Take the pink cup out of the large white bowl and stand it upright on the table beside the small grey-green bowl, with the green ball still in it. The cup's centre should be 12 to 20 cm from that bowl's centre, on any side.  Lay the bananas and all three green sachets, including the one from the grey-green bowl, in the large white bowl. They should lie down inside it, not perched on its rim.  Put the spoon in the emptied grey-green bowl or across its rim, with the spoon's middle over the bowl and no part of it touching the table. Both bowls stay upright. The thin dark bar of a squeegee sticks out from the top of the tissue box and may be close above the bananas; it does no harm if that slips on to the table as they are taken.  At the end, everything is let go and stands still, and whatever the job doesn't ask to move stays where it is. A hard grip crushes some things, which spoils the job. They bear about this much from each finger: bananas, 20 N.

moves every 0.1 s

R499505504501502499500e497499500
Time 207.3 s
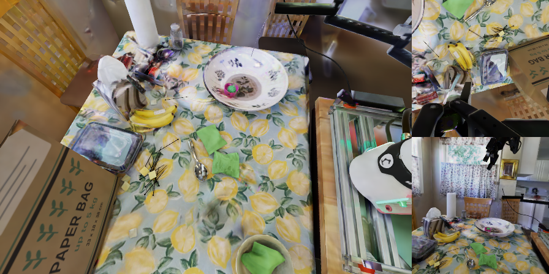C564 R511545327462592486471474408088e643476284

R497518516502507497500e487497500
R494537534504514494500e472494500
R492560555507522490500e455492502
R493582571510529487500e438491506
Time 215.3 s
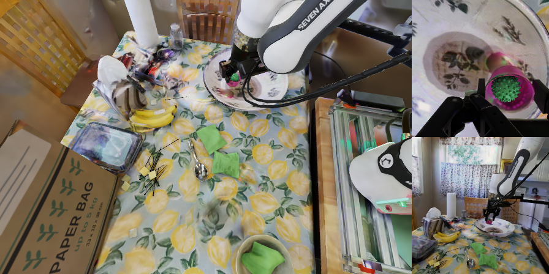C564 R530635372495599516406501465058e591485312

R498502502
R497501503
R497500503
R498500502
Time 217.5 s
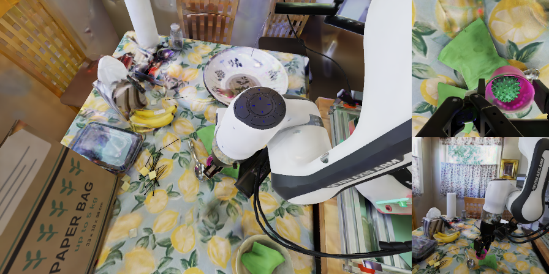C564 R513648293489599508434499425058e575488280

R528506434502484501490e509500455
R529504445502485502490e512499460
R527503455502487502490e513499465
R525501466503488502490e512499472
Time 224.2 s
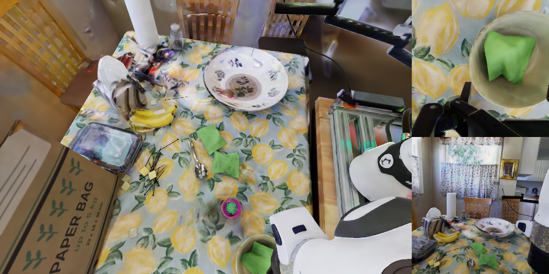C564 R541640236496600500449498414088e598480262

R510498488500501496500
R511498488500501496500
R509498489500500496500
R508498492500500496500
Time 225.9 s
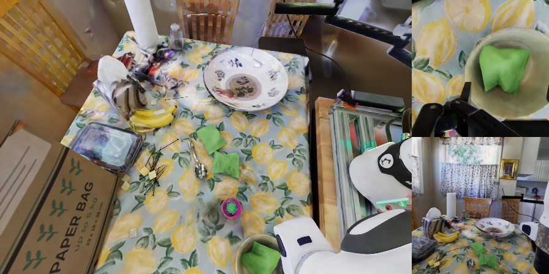C564 R544640232500600500448500415088e599480262

R499510501500496500485
R499520501500493500485
R497534501500488500489
R493546502500485501500
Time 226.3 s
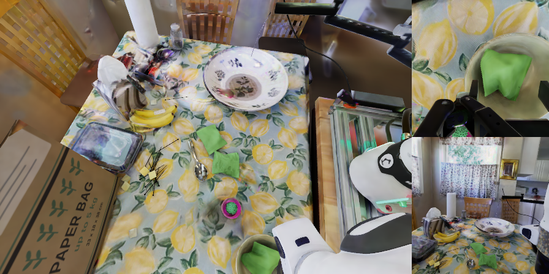C564 R545642232501600499453500412073e597481260

R490547503500485502500
R490545504501487502500
R491540502500491501500
R492534499500495501500
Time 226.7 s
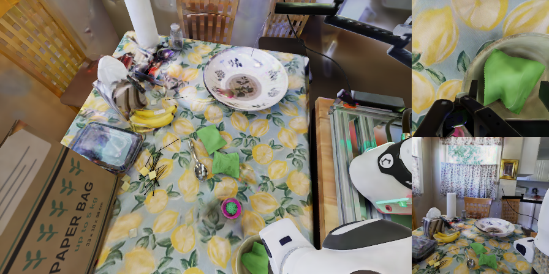C564 R544653233502600501463502407074e587487253

R493529496499497502500
R493525495499498502500
R494520495
R494516496
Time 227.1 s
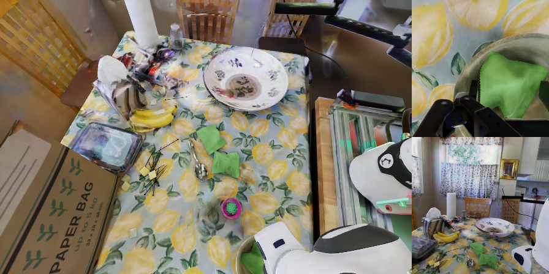C564 R543658232502600501464502407074e583491251

R494512495
R493510494
R494507494
R495506494
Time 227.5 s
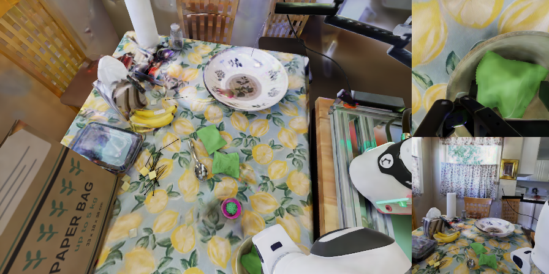C564 R542658231502600501464502407074e582492250

R496502494
R496498493
R497492492
R496486491
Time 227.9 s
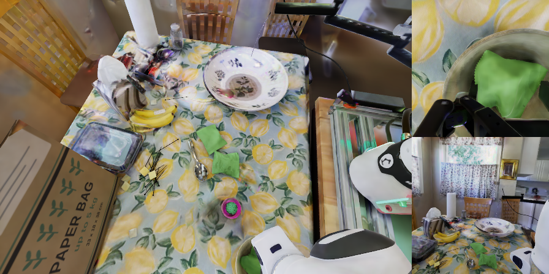C564 R541658230501600501465501406074e583492250

R496481489
R496478487
R497478484
R497479483
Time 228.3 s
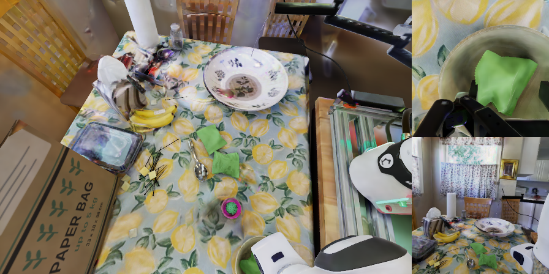C564 R540652227500600501465501406074e587489250

R496482481
R495484481
R495488483
R496491486
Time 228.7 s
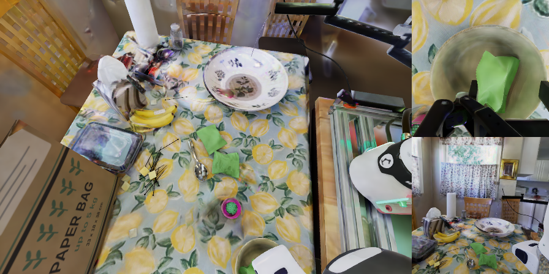C564 R538647222500600500465500406074e591486251

R499493496500500500460
R502495506500500500460
R504496513500500500460
R506496516500499500460
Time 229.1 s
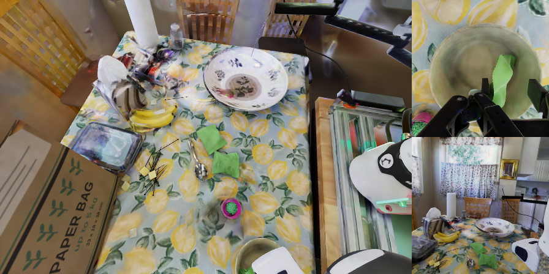C564 R538646222501600500464500407045e592486252

R507496515500499500460
R506496514500498501460
R505497511500498501469
R503497509500498501479
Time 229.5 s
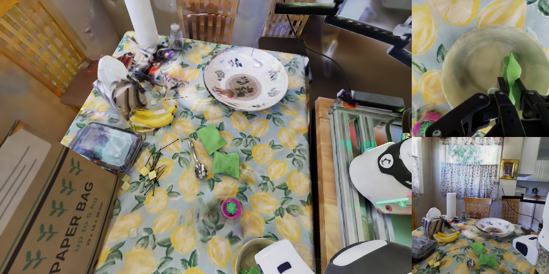C564 R539645225501600501464501407014e593484254

R502487507499498501486
R502477506499499501486
R502462511499499501486
R503450515
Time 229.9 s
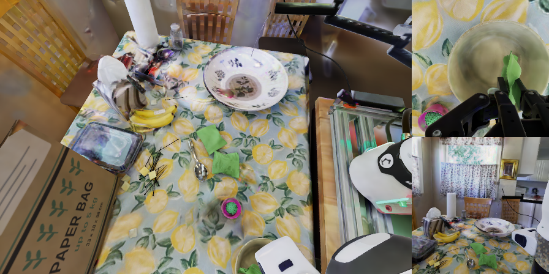C564 R538640227500600502465501406014e596482258

R504451519
R507457521
R509472516
R509485510
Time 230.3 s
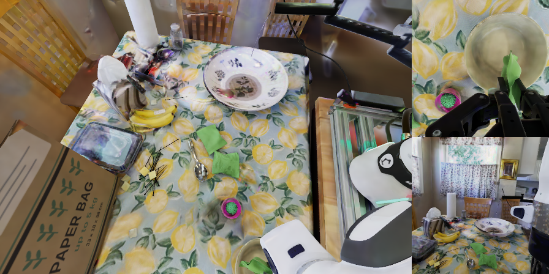C564 R538628231500600500465500406014e604476271

R508495505
R505500503
R503501503
R502501502
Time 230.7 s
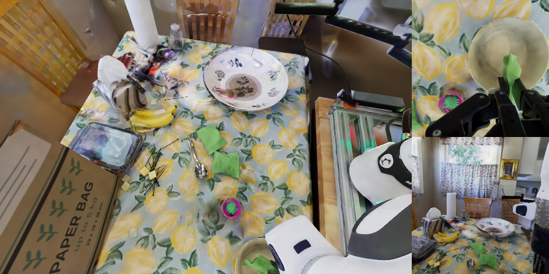C564 R540627232500600500465500406014e605475273

hold
hold
R498499499
R498499499
R498499499
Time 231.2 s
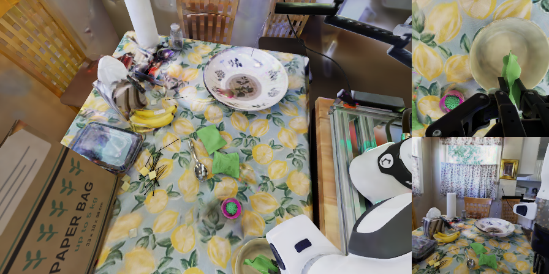C564 R540627233500600500465500406013e605475274

hold
hold
hold
hold
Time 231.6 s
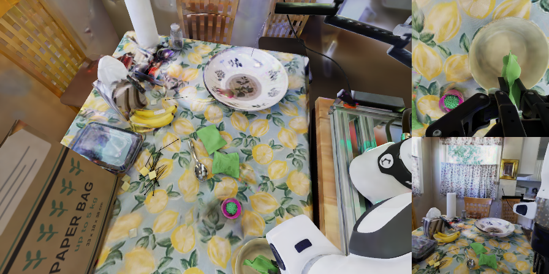C564 R540627232500600500465500406013e605475274

hold
hold
hold
R499501502e499500499
R495501505500502500490e498501499
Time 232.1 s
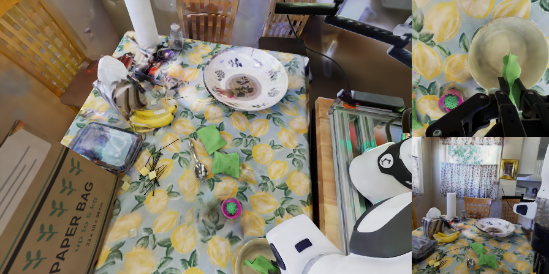C564 R539627233500600500465500406013e605475274

R490502510500505501490e497501499
R484502516500508502490e495501499
R478503523500511502490e493502499
R473504531500514503490e491502499
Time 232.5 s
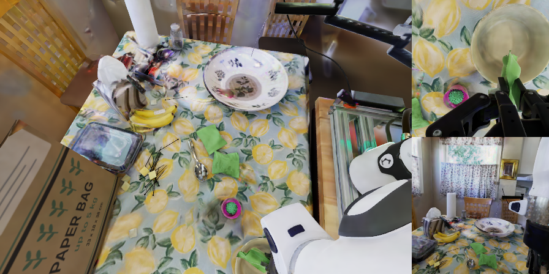C564 R535627237498600499458498409013e605475275

R468505539500516503490e488503500
R465507546500519504490e486504500
R464508552500521504490e483504500
R464509557500523505490e481505502
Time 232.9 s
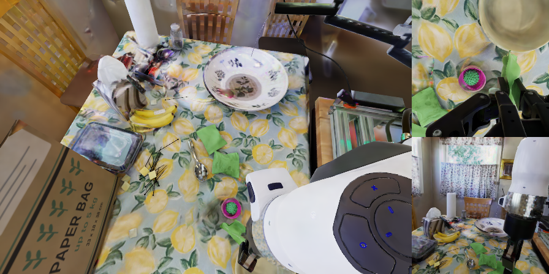C564 R526627251493600498441494419013e602476277

R465510561500525505490e479505504
R468510566499526505490e478506507
R470511570499527505490e477506511
R474511574499528505490e477507514
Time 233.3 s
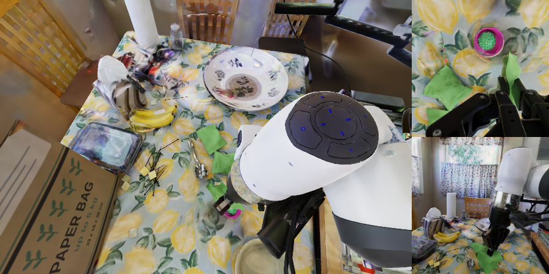C564 R517628272486599500422489438013e599477280

R478511577498529505490e477507517
R482511579498530505490e477508521
R486511581497530505490e479508524
R490511582497531506490e480509528
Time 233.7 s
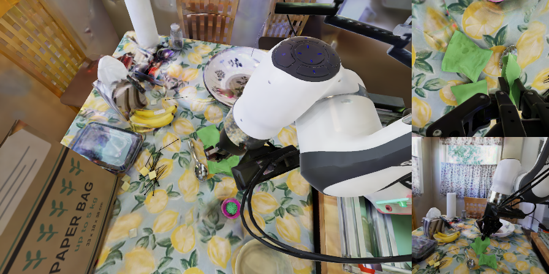C564 R513629295481598503409483462013e595478286

R494510582497531506490e482509530
R499510581497531507490e485509533
R503509579496530507490e488510535
R506509577496529507490e491510536
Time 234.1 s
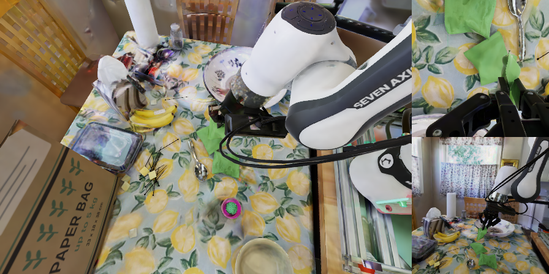C564 R515629321474596509404475492012e594479295

R510508574496528507490e494510537
R512507571496527507490e497510536
R513506566496526507490e500510536
R514506562497524507490e502510534
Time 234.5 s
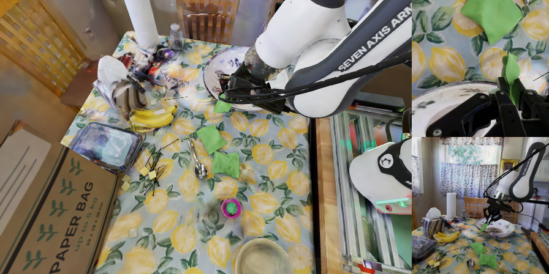C564 R522629344470594515408467520012e596480304

R515505557497523507490e503509532
R515505551497520507490e504509530
R514505545497518507490e506509529
R512505539498516506490e506508526
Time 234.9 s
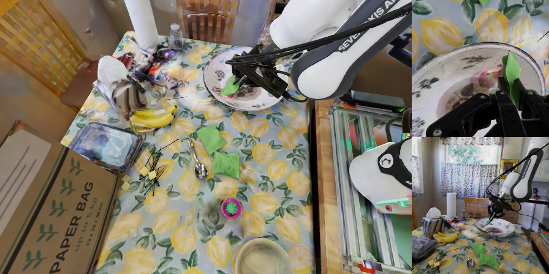C564 R530628362467592521418460542012e600482311

R509505532498513505490e505508523
R506505524498510504490e503507519
R502506516498506502490e501506515
R500506510499503501490e498506512
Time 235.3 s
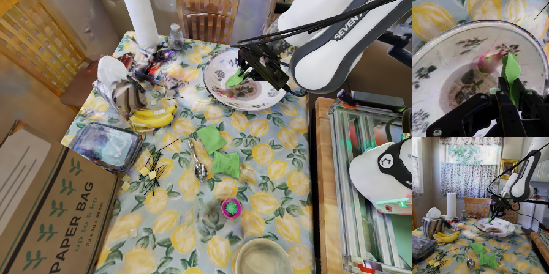C564 R534628369465591524425458550012e602482315

R496507506
R494507503
R495507503
R495507503
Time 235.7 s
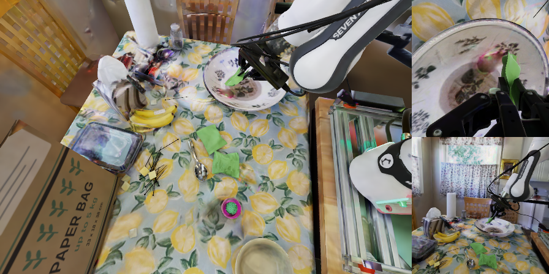C564 R534628369465591524425458551012e602482315

R496506503
R496505503
R497503502
R498501500
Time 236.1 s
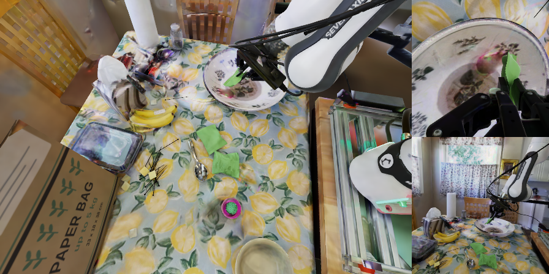C564 R533630370465591524425458551012e601484317

R500500499
hold
R501498499
R501498499
R501498499
R501498499
R501498499
R501498499
R502498500
R502498500
R502498500
R501511509
